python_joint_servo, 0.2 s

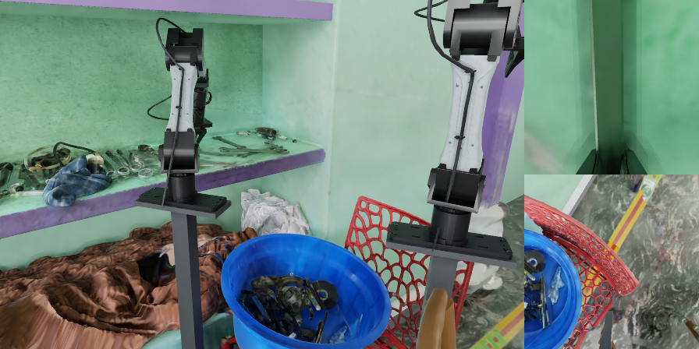R joints -14 78 98 -84 -7 -11, 274 -328 296, 45 1 -89, -2 -100 -2, 98. L joints 24 132 105 -57 -9 -32, 417 490 16, 4 18 -98, 83 -55 -7, 12. Camera -714 -176 343, 89 32 -32, 34 -94 0
right.servo_j([-0.242, 1.354, 1.705, -1.469, -0.122, -0.190])
right.gripper.move(0.098)
left.servo_j([0.417, 2.296, 1.830, -0.998, -0.150, -0.563])
left.gripper.move(0.012)

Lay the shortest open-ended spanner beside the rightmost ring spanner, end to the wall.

left.gripper.move(0.034)
